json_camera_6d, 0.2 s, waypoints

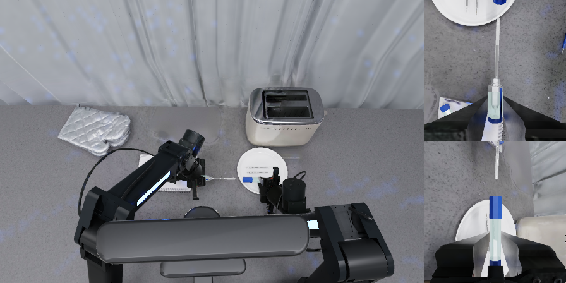R 164 135 884, -36 -34 87, 4 -94 -35, 17. L -32 122 866, 29 38 88, 5 91 -41, 18. Camera 929, -2 -47 -89
{"right": {"position": [0.164, 0.135, 0.884], "rotation": [-0.933, 0.087, -0.350, 0.042, -0.937, -0.346], "gripper": 0.017}, "left": {"position": [-0.032, 0.122, 0.866], "rotation": [0.957, -0.161, -0.240, 0.050, 0.910, -0.411], "gripper": 0.018}}

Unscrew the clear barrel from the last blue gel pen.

{"right": {"position": [0.163, 0.154, 0.884], "rotation": [-0.935, 0.054, -0.351, 0.006, -0.986, -0.169], "gripper": 0.000}, "left": {"position": [-0.031, 0.123, 0.866], "rotation": [0.957, -0.165, -0.237, 0.049, 0.902, -0.430], "gripper": 0.000}}
